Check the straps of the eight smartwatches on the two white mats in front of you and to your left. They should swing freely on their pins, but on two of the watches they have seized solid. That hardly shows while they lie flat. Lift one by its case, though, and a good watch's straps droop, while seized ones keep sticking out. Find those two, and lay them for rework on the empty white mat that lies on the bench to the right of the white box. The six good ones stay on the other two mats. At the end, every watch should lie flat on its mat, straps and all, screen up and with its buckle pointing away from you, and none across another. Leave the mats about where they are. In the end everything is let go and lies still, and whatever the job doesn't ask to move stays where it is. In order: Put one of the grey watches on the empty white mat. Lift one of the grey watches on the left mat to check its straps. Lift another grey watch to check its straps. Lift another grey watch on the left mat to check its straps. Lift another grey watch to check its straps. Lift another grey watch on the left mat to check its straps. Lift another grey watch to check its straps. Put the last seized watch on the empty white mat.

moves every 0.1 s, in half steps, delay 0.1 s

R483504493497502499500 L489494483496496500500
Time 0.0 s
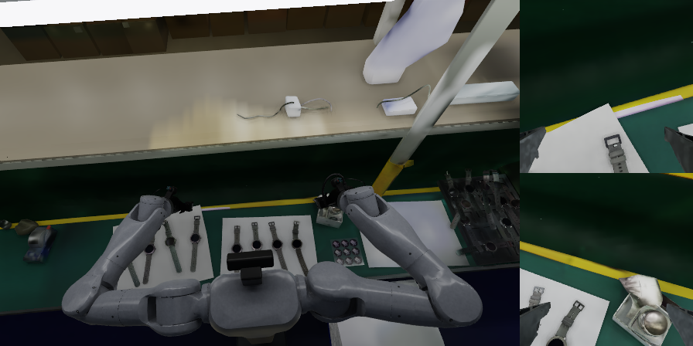C559 R555757379480581555594499535082e608702278 L411792390515583553598496478083e372731283

R467510489493504499500 L477490469492494502500
R423522471485506497500 L447476436484488504500
R392530461479510495500 L429468407476482506500
R361536450476510497500 L409460395472478511500
R346542442473512496500e453638707 L407460387470478512500
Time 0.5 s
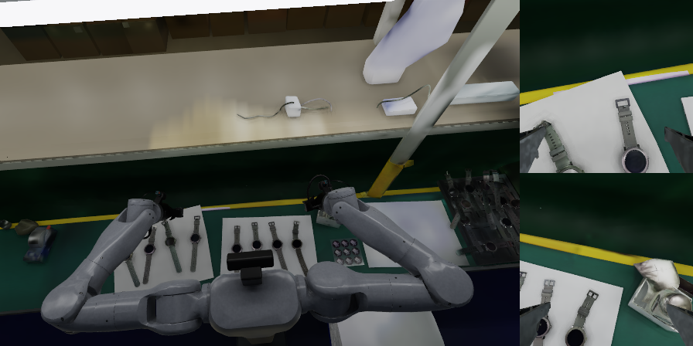C559 R543761375488587548597499526082e608708292 L401787375510590543599494490083e370713276

R331544437469512497500e425566723 L408460388472478511500
R320542429467510498500e396472720 L412460393473478508500
R338532440472510490500e372426704 L433468423481484506500
R352530446475514484500e348414685 L453478451488490507500e536428492
R392518465487506484500e373430626 L478490476495496503500e530442509
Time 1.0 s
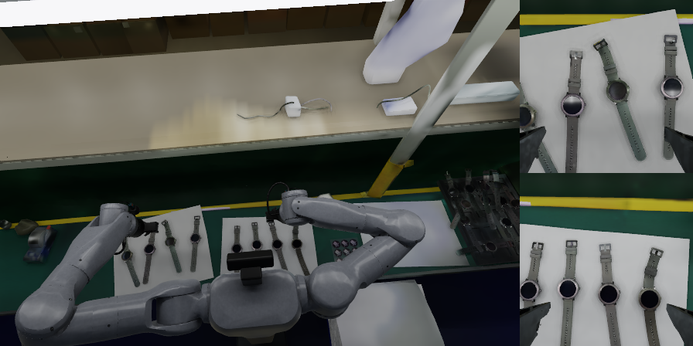C559 R510772361493596525599505510082e594716330 L383778351500597523600499507083e377684267

R431508483493498492500 L487498489
R469502494 L496502497
R489500497 Le504490507
R500500500 Le504490507
hold
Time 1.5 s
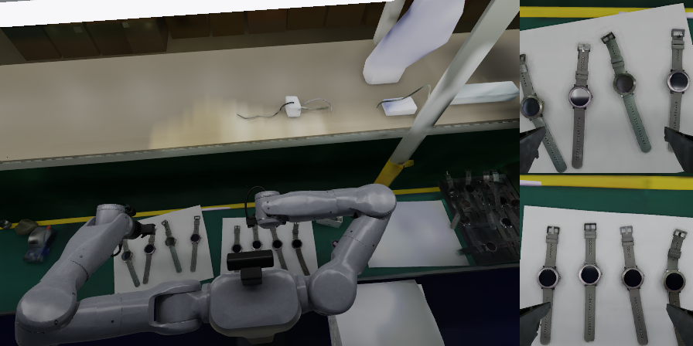C559 R498774358498598520600500509082e578709346 L381777349498598521600500508083e381677268

hold
hold
R509514500 L512510505
R518526499 L521522509
R544558497 L550554516497502499495
R562584496500498500500e554510457 L570578524499504498495e474538562
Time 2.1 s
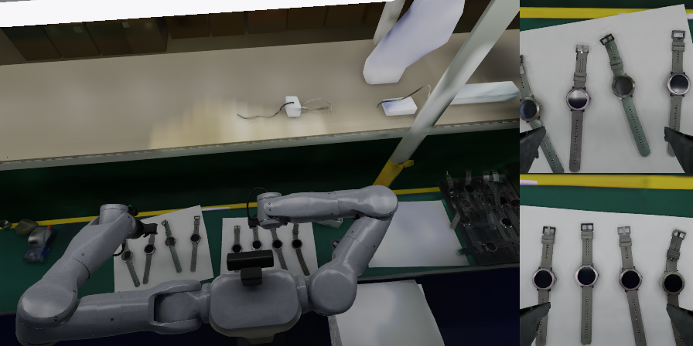C559 R500777358498598521600500509082e581710344 L383780351497598521600501509082e379679271

R579604491497498499492e562514446 L589594525498506496493e466566571
R586604495499498498492 L589600522496504497500
R587608492496500497491 L590594524497504495494
R555568488495502498495 L561564512497502495500
R554568491 L559570513
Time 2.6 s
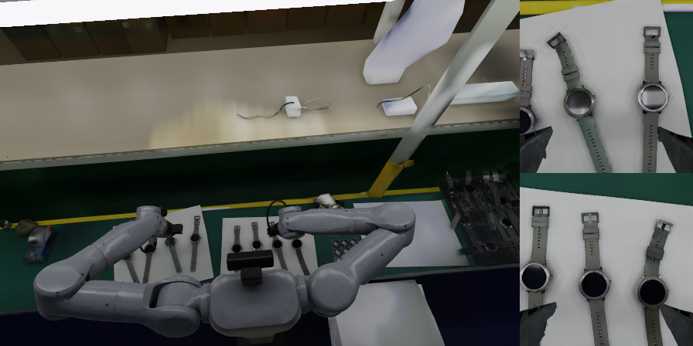C559 R517801358497598521599500513073e594716332 L402801359498598522600500506072e373696287

R561582499500498500495 L569584522498504501500
R578600489 L580596518496508500500
R561574490 L558572507494506501495
R541548491 L538548502496504500495
R519522497 L517522502
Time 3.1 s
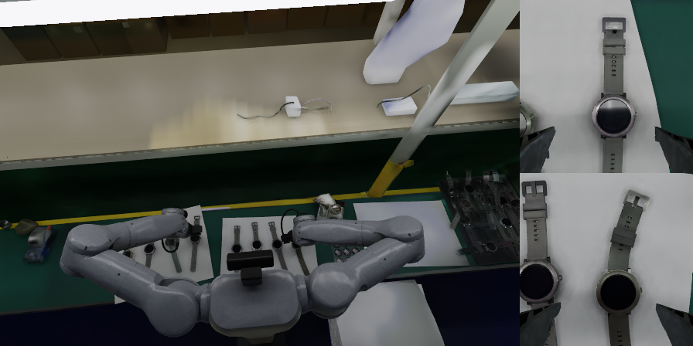C559 R530818358497598521599500513067e599720323 L416818364499598521600500504068e379698310

R508508498 L508508498
R502502499
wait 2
R502514499 L503514501
R502524499 L502524504
R501546497 L500546504
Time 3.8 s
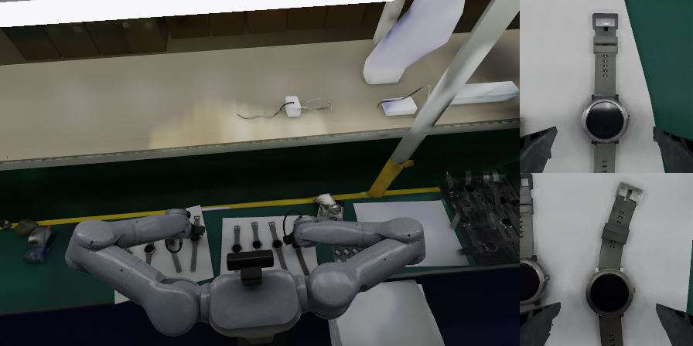C559 R532822358497598521599500513067e599721323 L418821365500598521600500504067e381699314

R499560498 L501560506
R500554496 L500554500
R498540496 L501540497e524510535
R499524498500498500490 L501524497500502500491e522500529
R498516496500498500490 L498518496499502503491
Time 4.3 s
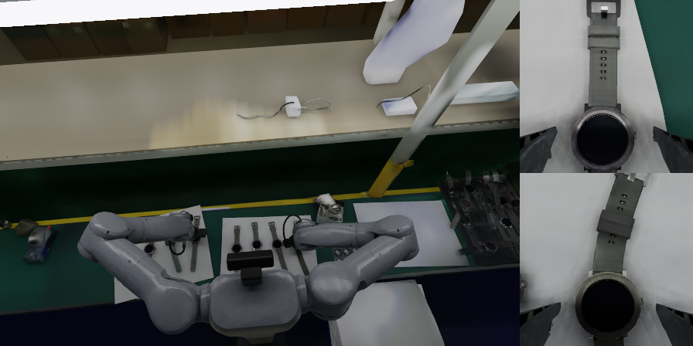C559 R532833358497598521599500513065e597725327 L419832366500598521600499504065e385704322

R499508498500500500468 L496510497499500503469
R497504499500500500473 L499506498498500501473
R497498499500500500484 L498498501500500500485e513486511
R497494499500500500487 L500492500500500500488e513482511
R498474501500500500487 L500472500500502500488
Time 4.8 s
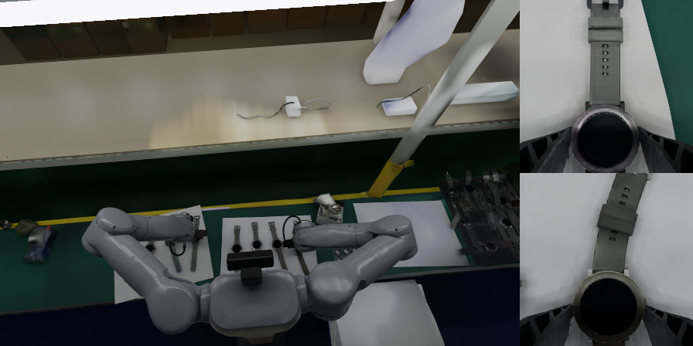C559 R532834357498598521599500513045e596725327 L418833366499598521600500504045e387702324

R498456501500500500487 L501456502500502500488
R497450506 L499452503
R496454505 L498456501
R497470504 L498474501
R497486504 L498490501
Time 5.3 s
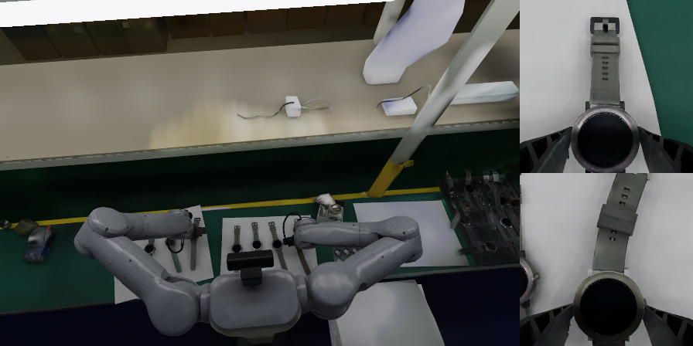C559 R532825357498598520599499513045e598722324 L418824366499598521600500503045e387696322

R499496503
hold
hold
hold
hold
hold
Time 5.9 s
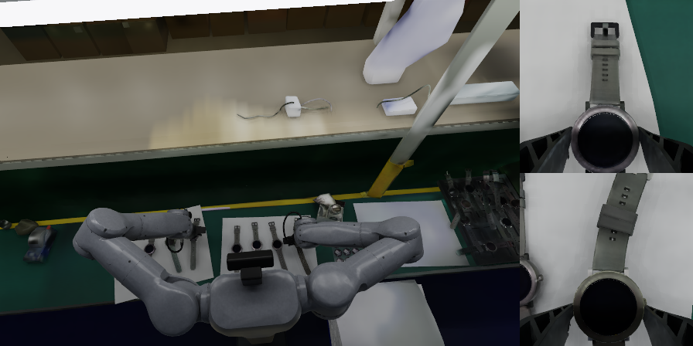C559 R532824358498598521599499513045e599721323 L418823366499598521600500503045e386696321

hold
R507484501 L500514500
R514470501500498500490 L500528500
R530436504501496502490 L500540500
R542408507 L503546501
R556386515503498501490 L503536501
R561380517504496500490 L502524499
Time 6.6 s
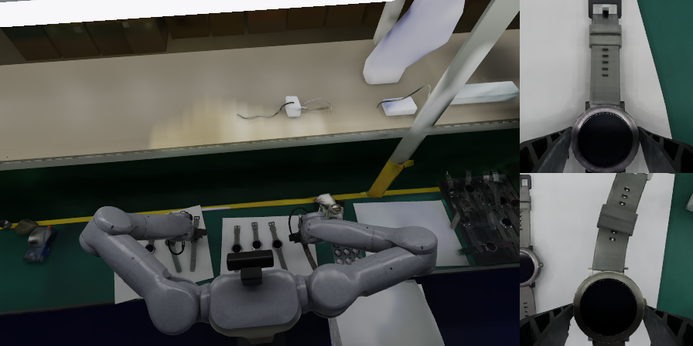C559 R538810357497598518598500517045e605717312 L418831365499598521600500503045e388700324

R582398526507500501490 L503512501502500499522e516500516
R600416530505502502490 L504506503500500500522e516494516
R620450533 L499488503500500500516
R628476540503506501490 L500472504
R635494536502506499490 L488446499
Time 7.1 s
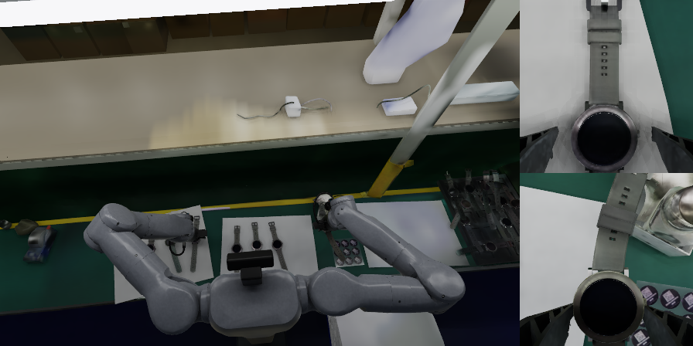C559 R560790363495598521598500521045e610715288 L418832365499598521600500504065e389699325

R639510522496504497490 L478424498500498500500e482442455
R652516520494502497490e495422498 L436440496503478501500e470458441
R672514523494502497490e495440507 L402468492503462501500
R677514525493502495490e495464516 L390492482500460500500
R668510525494504497490 L396496488501464502500
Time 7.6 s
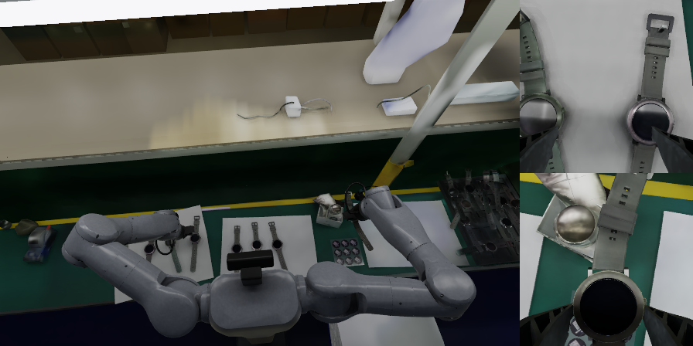C559 R590789372495597523598501521045e609705284 L404820363496598520598500520065e383692314

R643508525496504497490 L427500492501476502500
R617508527 L452500496502486499500
R582506521 L479498500502492499500
R552508513 L490498503
R522506506
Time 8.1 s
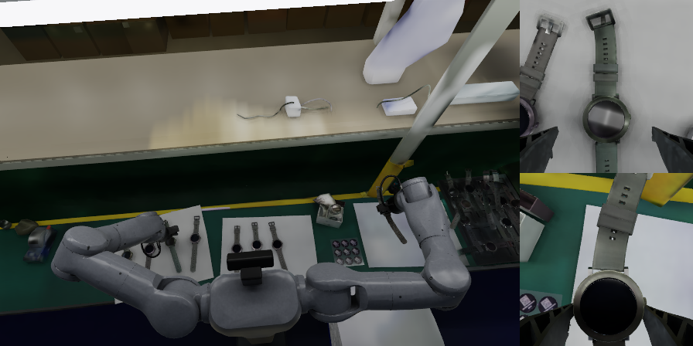C559 R620790378496598521598499520045e609706290 L391820361493598519593500536065e379692306

R506506503
R498504501
hold
hold
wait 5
R511514499 L500512500
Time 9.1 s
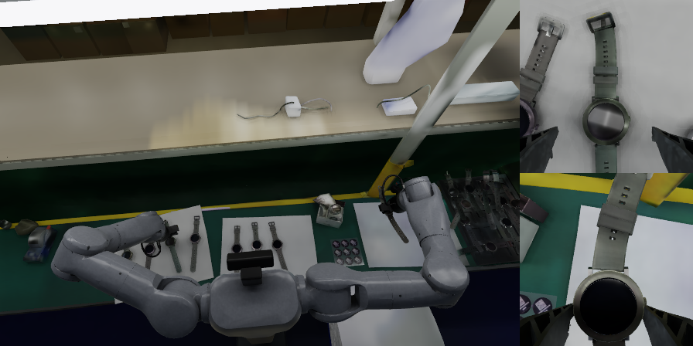C559 R621790378496598521598500519045e609707291 L391820361492598520593500536065e379693307

R519528497 L501522502
R537566489498504501490 L500544500
R554594487 L501558502
R565616481498506501490 L500552496
R567622482498506501490 L501538493
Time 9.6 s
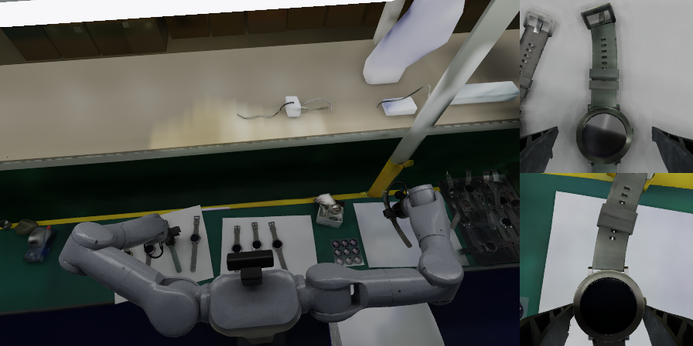C559 R631804377497598522598499518045e609713295 L390828363492598520593500536065e380697312

R552614483496504502490 L500524496498502501493
R536604487 L501518497498502501493
R513586495 L502510499500500500469
R501574497 L501504497499500498473
R494548501 L501498497499500498484
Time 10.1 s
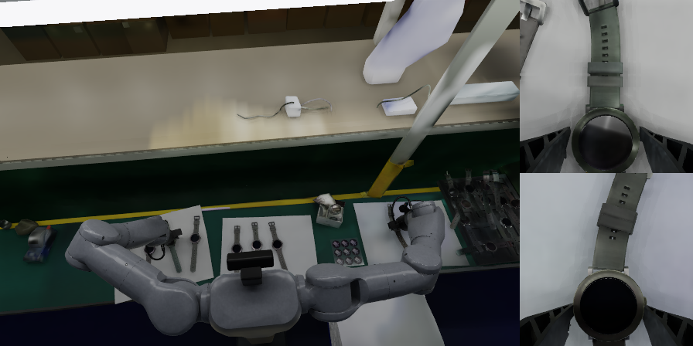C559 R642828374497598521599500516045e606727304 L391833362492598520593500535046e381700314

R495530498 L499494498500500500488
R497512499500502500522 L501474497500500500488
R499506498500502500522 L501458497500500500488
R499484498500500500516 L500452500
R500464500 L500456500
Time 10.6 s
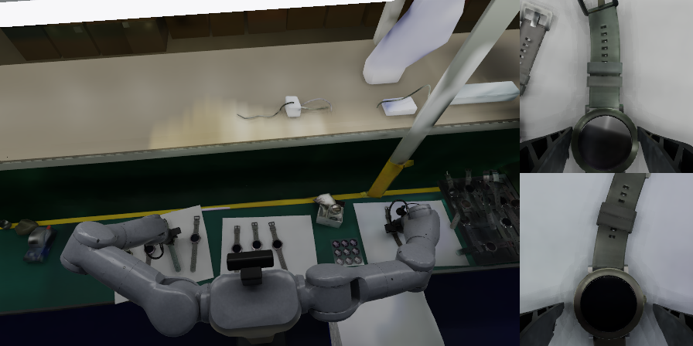C559 R641834374497598521599500515064e605730305 L391827362492598520593500536045e380697312

R496422500 L500474500
R489392501 L500492500
R452386496502496499500 L500500496
R419398489502494499500 L502500495
R391412479500490500500 L502500495
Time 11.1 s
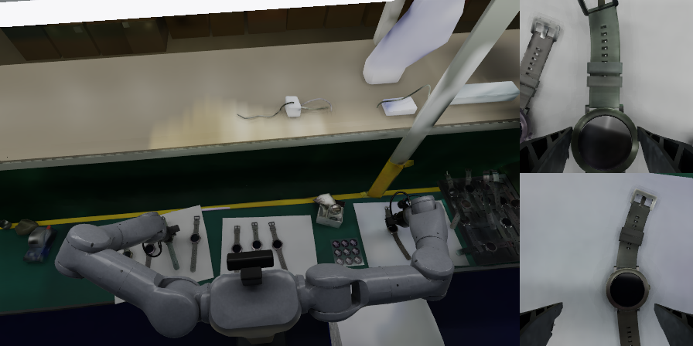C559 R633814374496598521599500516065e609716297 L390823362492598520593500536045e379694309

R387420477499490498500
R379430479500490500500
R377436483502490499500
R371452484502494499500
R364464485
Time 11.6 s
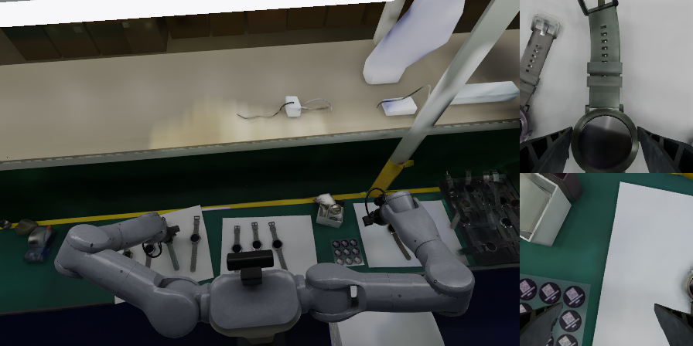C559 R604798369496598520598500522065e609701286 L391823362493598520593500536045e379694308

R358480486e497490504
R356490487e502502520
R357502480
R351504481499494503500
R350510483500494504500
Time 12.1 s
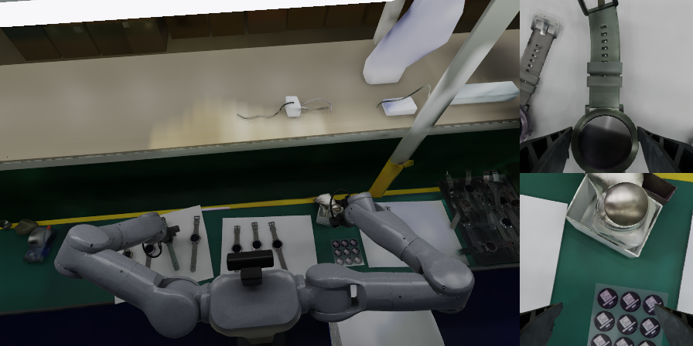C559 R571794365497598520598498521065e609704289 L391823362493598520593500536045e379694308

R349520482500494504500
R351538481498496505500
R350552479498496505500
R357568475498496505500
R359576470497494506500
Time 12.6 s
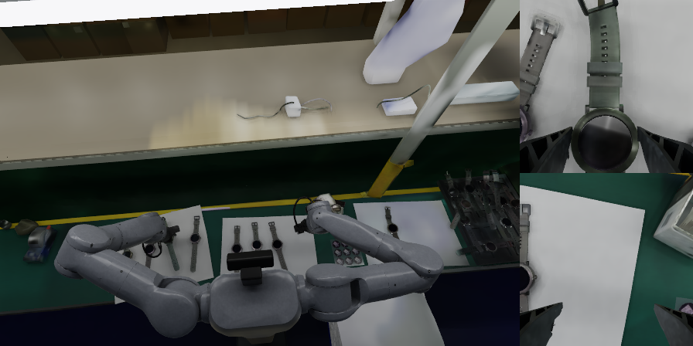C559 R538803362498598522598497521065e605729305 L391823362493598520593500536045e379694308

R371578472497496506500
R377574474497496506500
R411556478e442552545
R439536483e462522539
R474512503
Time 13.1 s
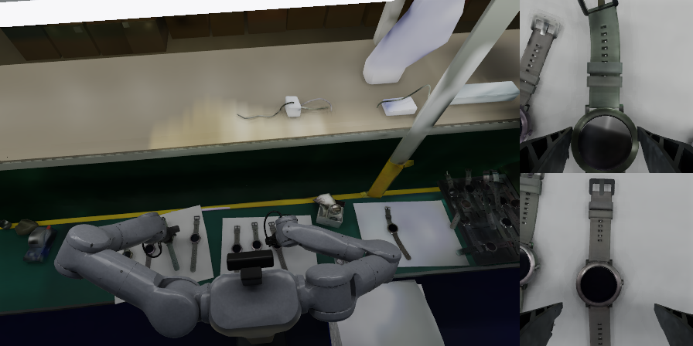C559 R512820356495598519597500523065e590752317 L391823362493598520593500536045e379694308

R489502501
hold
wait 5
R501510502 L514500497500502500490
R499522503 L530500493500504500490
R501546502 L569498488500512500490
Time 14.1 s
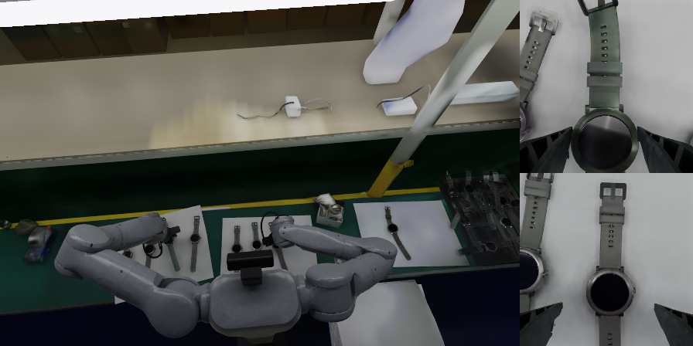C559 R510821357495598521597500524065e588753319 L392823361493598520594500535045e379694309

R499562498 L599496481500516500490
R501554493e492504507 L623496472499520498490
R500540491e494498510 L632498467499522498490
R499522503501500497493 L638498466497522499490
R499514503501500497493 L638498464497522499490
